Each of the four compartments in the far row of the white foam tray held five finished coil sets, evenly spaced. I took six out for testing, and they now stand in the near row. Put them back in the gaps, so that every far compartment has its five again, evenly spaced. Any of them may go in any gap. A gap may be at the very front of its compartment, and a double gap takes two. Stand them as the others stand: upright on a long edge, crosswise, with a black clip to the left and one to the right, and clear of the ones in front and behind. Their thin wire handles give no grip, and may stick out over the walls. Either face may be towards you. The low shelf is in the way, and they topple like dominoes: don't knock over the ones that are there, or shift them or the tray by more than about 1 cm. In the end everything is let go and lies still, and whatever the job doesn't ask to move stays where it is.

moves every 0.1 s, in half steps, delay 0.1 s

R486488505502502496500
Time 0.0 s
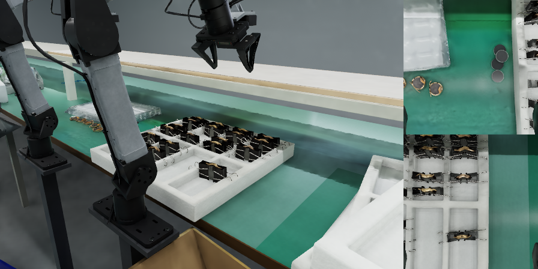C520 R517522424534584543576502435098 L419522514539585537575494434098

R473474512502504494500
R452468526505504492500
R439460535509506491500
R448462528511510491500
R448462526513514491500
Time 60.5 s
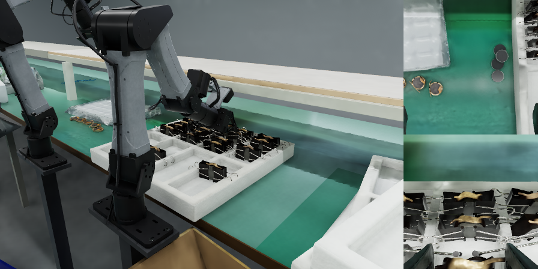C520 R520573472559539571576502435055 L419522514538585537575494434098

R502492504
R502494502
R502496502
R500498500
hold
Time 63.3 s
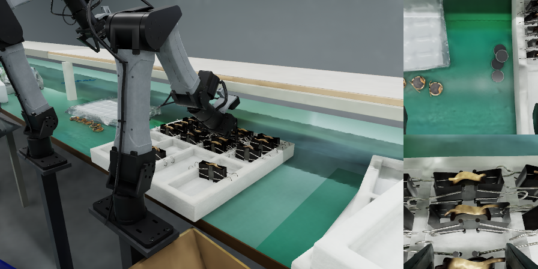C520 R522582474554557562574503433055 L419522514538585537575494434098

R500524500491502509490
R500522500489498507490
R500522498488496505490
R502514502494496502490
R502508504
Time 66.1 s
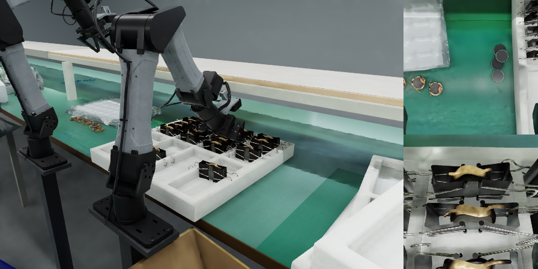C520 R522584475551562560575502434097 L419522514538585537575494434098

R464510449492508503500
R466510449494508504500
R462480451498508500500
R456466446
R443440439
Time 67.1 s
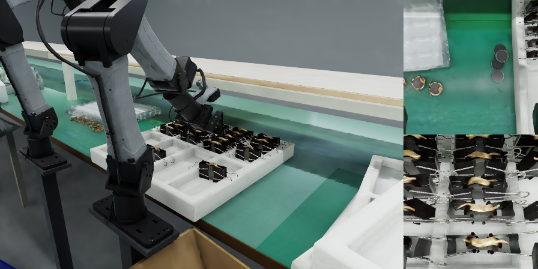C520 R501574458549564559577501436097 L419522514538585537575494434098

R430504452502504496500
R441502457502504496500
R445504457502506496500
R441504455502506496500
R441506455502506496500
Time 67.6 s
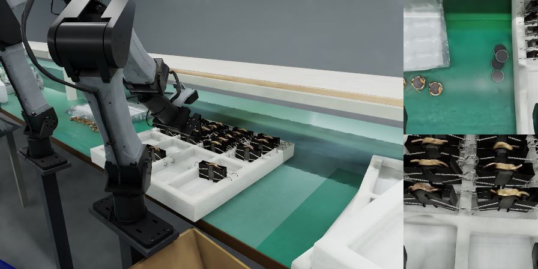C520 R487574453547564561580500440097 L419522514538585537575494434098

R449504460504508496500
R459506463504510496500
R465506465504510494500
R472512468504510494500
R478518468502510494500
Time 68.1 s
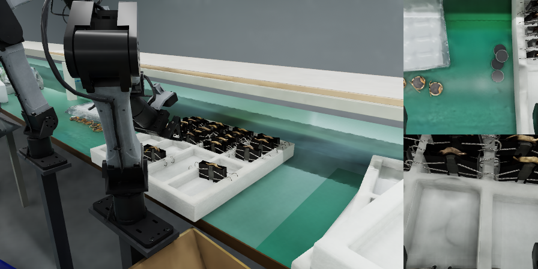C520 R473575448545563563582499442097 L419522514538585537575494434098

R484518469500510494500
R486514473500510494500
R487508481502510494500
R487502487504508496500
R488492495506506498500
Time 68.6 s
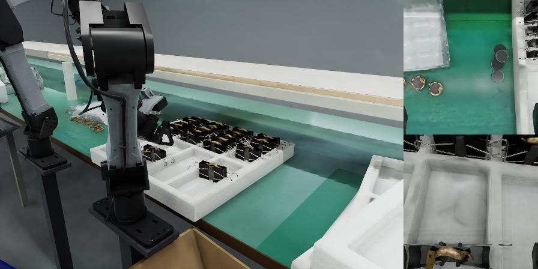C520 R468577444546564562581498442097 L419522514538585537575494434098

R488486499508506501500
R490482503508504499500
R487478509510504501500
R487476509508502501500
R491482507508504501500
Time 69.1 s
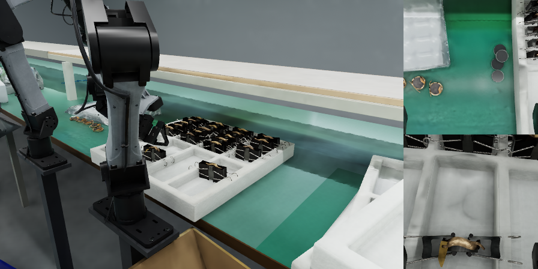C520 R464576445545563563581500442098 L419522514538585537575494434098

R498490504508504499500
R500494500506504498500
R502494500506504496500
R502494498504502496500
R504494498504502496500
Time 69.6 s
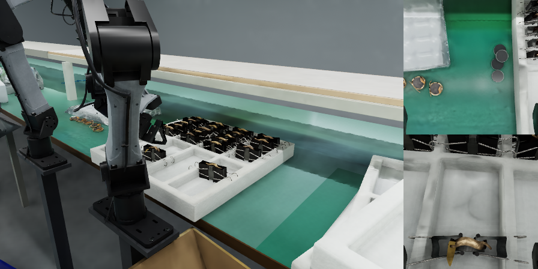C520 R464575446544563564581502442098 L419522514538585537575494434098

R504494498504502496500
R504494498504502496500
R504496498
R504496498
R502498496
R502500496
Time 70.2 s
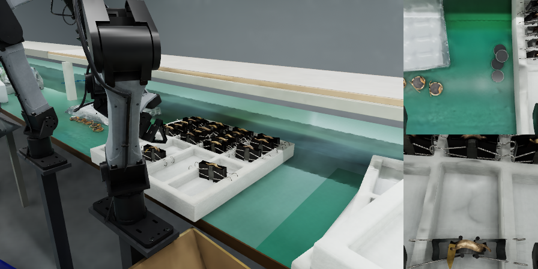C520 R464575446546561565581502441098 L419522514538585537575494434098

R502502496
R502504496
R502506496
R500504496
R500504498
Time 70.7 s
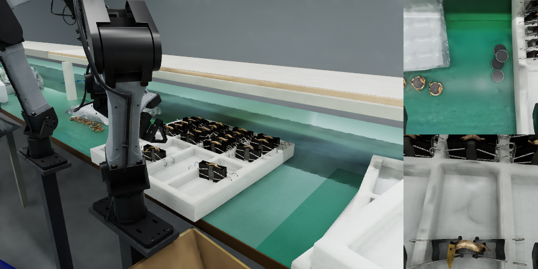C520 R464574446546561565581502441098 L419522514538585537575494434098

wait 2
R506516506496498502500
R509528513492494503500
R507528509490492501500
R506534506488492501500
R503534508492492501500
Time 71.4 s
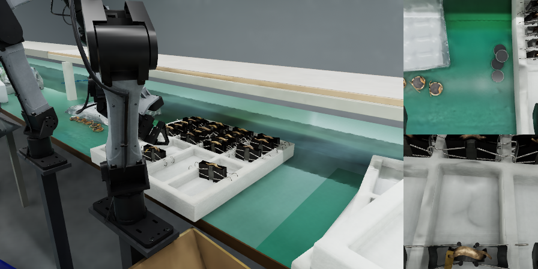C520 R465577447545561565581503442098 L419522514538585537575494434098

R506530506492494501500
R504530502490494501500
R502526504492496501500
R502528504494496502500
R502524502498500500500
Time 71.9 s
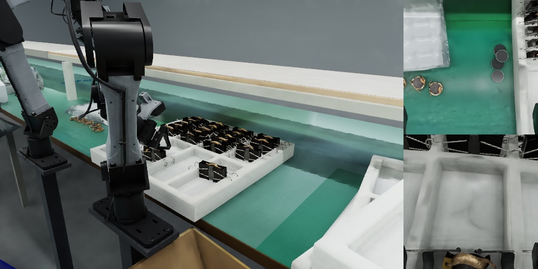C520 R466581448544562565582502443098 L419522514538585537575494434098

R504520500500504498500
R504520500
R504518500
R504514500
R502508500
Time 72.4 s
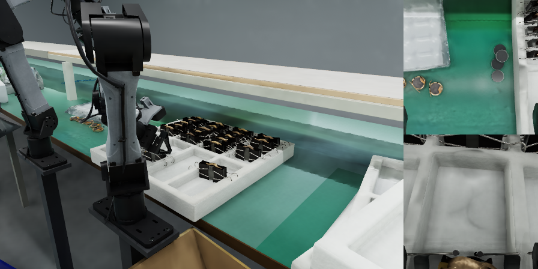C520 R467584449545561565581502441098 L419522514538585537575494434098

R502506500
R502504500
R502504500
R500504500
hold
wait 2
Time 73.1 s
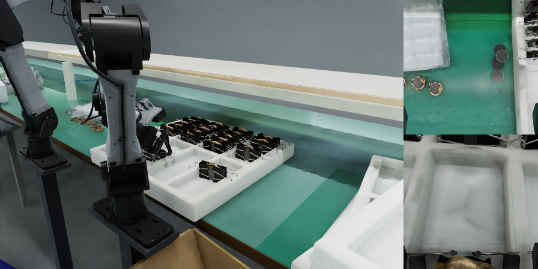C520 R467585448546561564581502441098 L419522514538585537575494434098

hold
R500500502500500500460
R500500502500498500460
R500500500500498500469
R500500498498498500487
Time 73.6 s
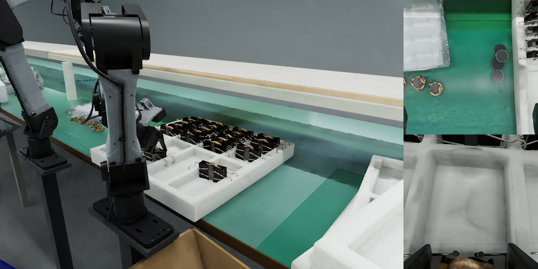C520 R467585449546561565581502441057 L419522514538585537575494434098

R500502498498500500490
R500500498500500500490
R500500498500500500490
R497464508504500502490
R492428519510500503490
R504400522512496505490
R514380527513492509490
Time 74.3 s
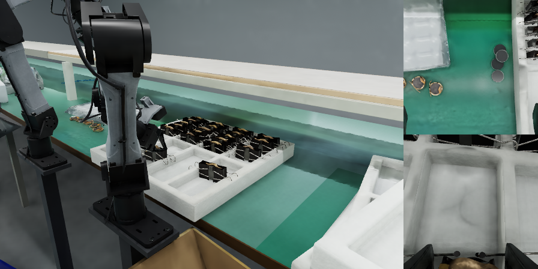C520 R467580448546562564581500441056 L419522514538585537575494434098

R543410517510492505490
R559444513508494501490
R566474507504492496490
R568484507505490492490
R572494506505490490490
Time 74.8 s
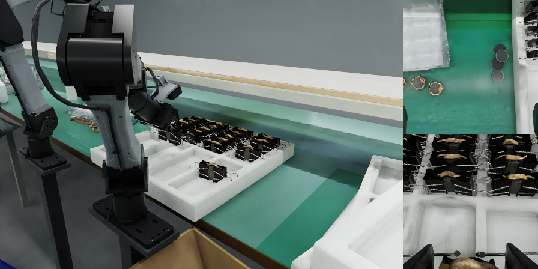C520 R480568449548558566579505439056 L419522514538585537575494434098

R569498510505488490490
R569502510505488490490
R569506510503488490490
R567512511503488492490
R567512511503488492490
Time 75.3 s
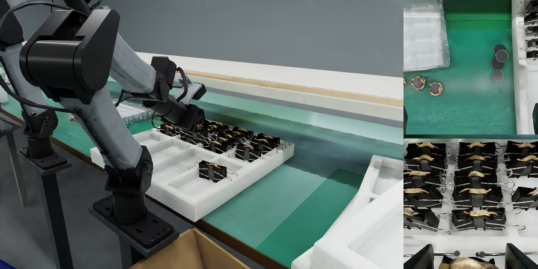C520 R500568450555549568577502436056 L419522514538585537575494434098

R567508511505488492490
R557502513507488493490
R555488520509488491490
R554472526513488489490
R560458529515490489490
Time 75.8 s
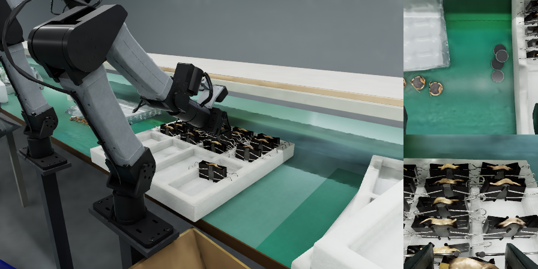C520 R516569450559541569576500435056 L419522514538585537575494434098

R566458529515490489490
R572456530515492489490
R566466527513490489490
R560470527511490491490
R552472528511490493490
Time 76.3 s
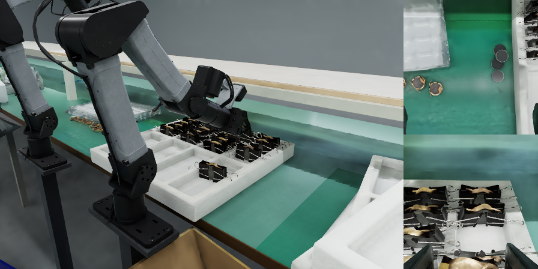C520 R530568452561536570575500434056 L419522514538585537575494434098

R548470530511490493490
R544470530511490493490
R540472529509492493490
R534478527508494495490
R530482526508496497490
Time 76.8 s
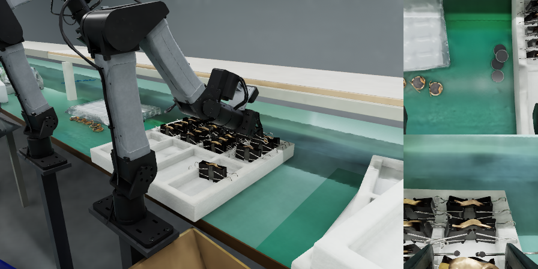C520 R536569454561534571576500435056 L419522514538585537575494434098

R526486524508496499490
R524486524508498499490
R520484524508498499490
R518484524508500499490
R516478521510500499490
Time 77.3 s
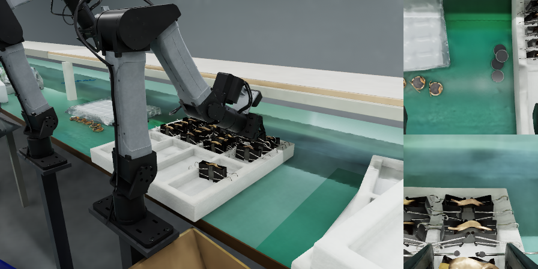C520 R539573456561537571576500435056 L419522514538585537575494434098

R513480517510500499490
R511480513508500499490
R507486511506498498490
R505488508506498500490
R505488510506498500490
R505488510506498500490
R505488510506498500490
R505488510506498500490
R505488510506498498490
R505488508
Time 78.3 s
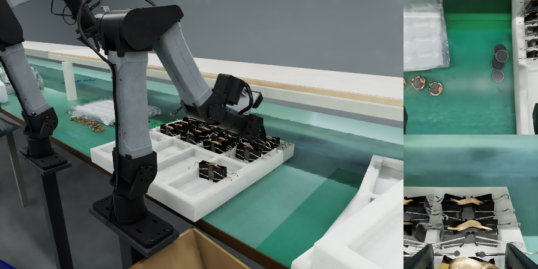C520 R539573456561537571576501434056 L419522514538585537575494434098

R505488508
R506488506
R504490506
R504492504
R502496502
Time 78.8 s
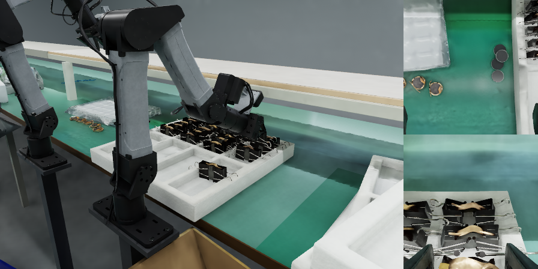C520 R540572457561535571576502435056 L419522514538585537575494434098

hold
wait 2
R500506498498502502490
R500512498
R500518500496502504490
R498518498494502504490
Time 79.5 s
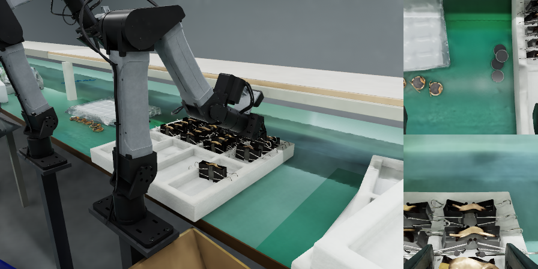C520 R540573457560535572576502435056 L419522514538585537575494434098

R498518500494502504490
R498518500492502503490
R498524500490504505490
R498524500488504505490
R500522500488504505490
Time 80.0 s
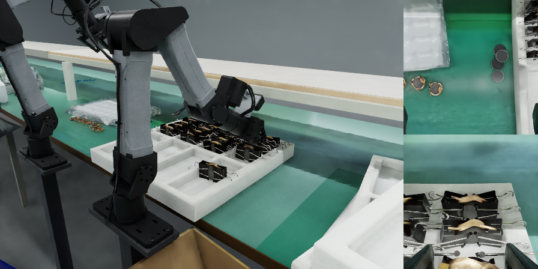C520 R540576457559540570576503435056 L419522514538585537575494434098

R500516500490504501490
R500516502490504503490
R498520502488502505490
R496516504490502503490
R496516504490502503490
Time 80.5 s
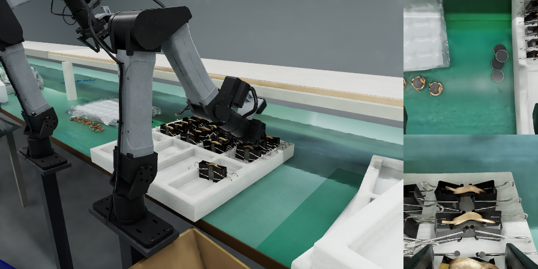C520 R541579457558546567575503434056 L419522514538585537575494434098

R496518504488500505490
R496520504486500505490
R498518506486500505490
R498518506486500505490
R496518506486500505490
